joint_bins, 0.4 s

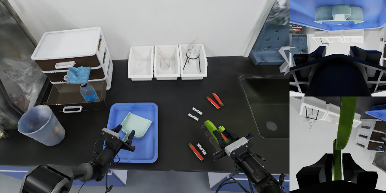R joints -11 66 -13 -53 -50 21, 295 -219 199, 88 45 -15, -47 86 -21, 16. L joints -19 93 -14 3 -58 -2, 330 171 112, 89 -36 -28, 37 93 0, 56. Camera -8 -4 852, 58 11 -81, 7 -99 -9

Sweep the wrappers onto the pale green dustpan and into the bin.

127 128 129 128 128 128 31 128 133 128 128 131 129 168
